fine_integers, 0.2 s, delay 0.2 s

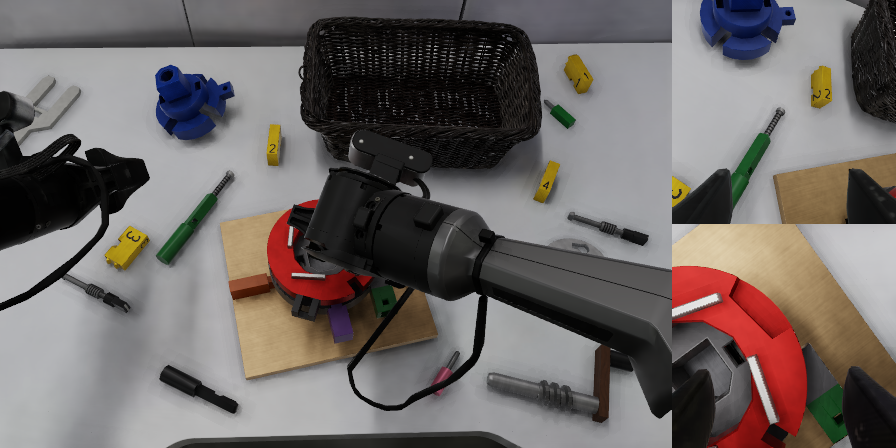R 292 -32 119, 38 -10 -92, -37 -93 -5, 57. L 342 219 176, 68 -37 -64, -3 -88 48, 48. Camera -9 9 698, 50 -1 -87, -1 -100 1
29232,-3204,11927,29909,-5900,6235,5660,34167,21860,17584,24773,2113,9755,4819

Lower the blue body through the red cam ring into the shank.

30363,-7255,13911,29860,-6838,6056,5700,39945,22811,16347,25449,3302,11131,4908
